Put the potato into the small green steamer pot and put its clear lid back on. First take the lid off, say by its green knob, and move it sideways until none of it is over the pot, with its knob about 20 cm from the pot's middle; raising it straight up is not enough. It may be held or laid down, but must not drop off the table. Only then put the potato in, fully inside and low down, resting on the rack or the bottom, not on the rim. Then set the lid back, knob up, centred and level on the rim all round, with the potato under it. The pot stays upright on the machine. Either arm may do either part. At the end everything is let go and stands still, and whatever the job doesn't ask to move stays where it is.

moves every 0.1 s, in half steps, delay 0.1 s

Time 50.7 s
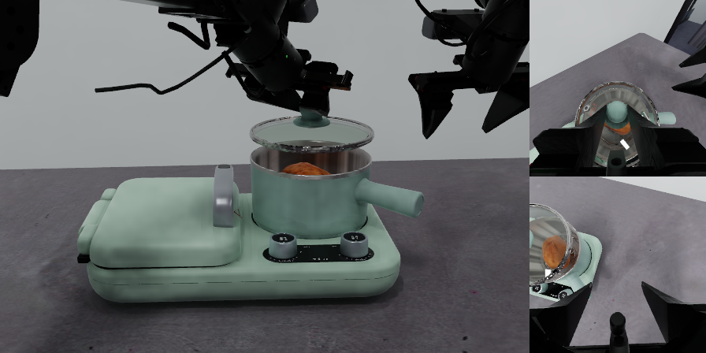C518 R564554442484589543594500534088 L519548449546565561580499440036

L500508502
hold
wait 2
L500510502
L498518502
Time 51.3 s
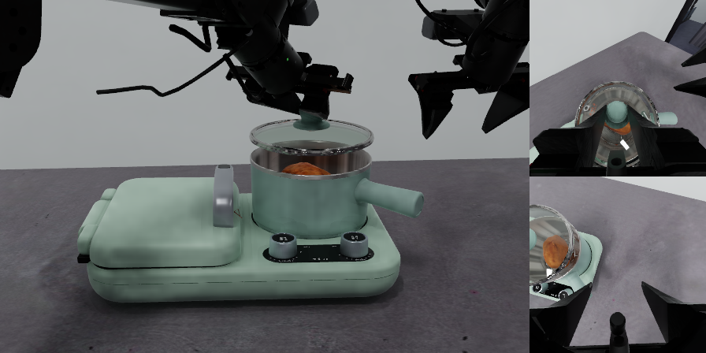C518 R563554442484589543594500534088 L519549449546565561580499440036

L498524502
L498522502
L500516502
L500514502
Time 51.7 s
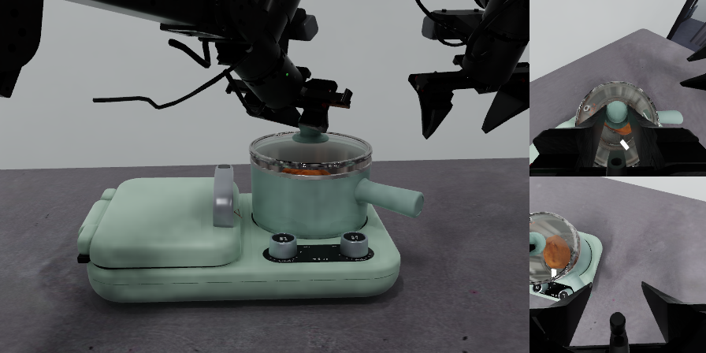C518 R563554442484589543594500534088 L519554449546565560580499440036

L500506502502502498518
L500502502500502498518
L498500500500500500515
L496506494
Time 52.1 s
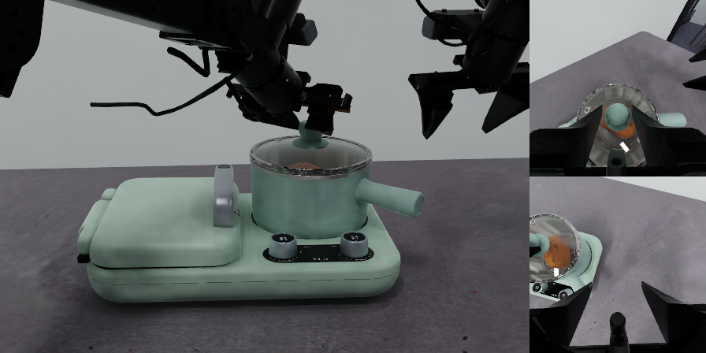C518 R563554442484589543594500534088 L519554450546563562580499440051

L496508494
L499508492
L499508492
L487490481
